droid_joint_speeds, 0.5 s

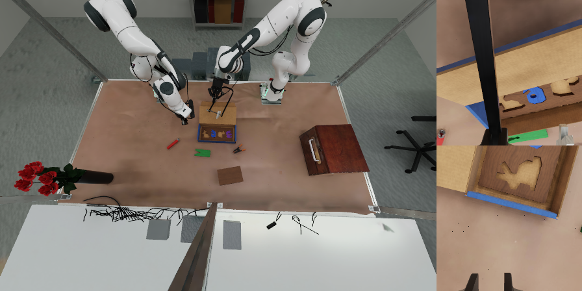R joints 68 -3 -31 -136 -1 134 -64, 392 -227 207, -1 3 -100, 98 21 0, 25. L joints -26 7 -50 -133 68 143 74, 210 -21 213, 54 -22 -81, 39 92 0, 9. Camera 854 35 1063, -31 -2 -95, -2 100 -1

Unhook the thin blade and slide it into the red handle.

[0.07, -0.07, 0.28, 0.20, 0.02, -0.28, 0.85, 0.72, 0.00, 0.00, 0.00, 0.00, 0.00, 0.00, 0.00, 1.00]
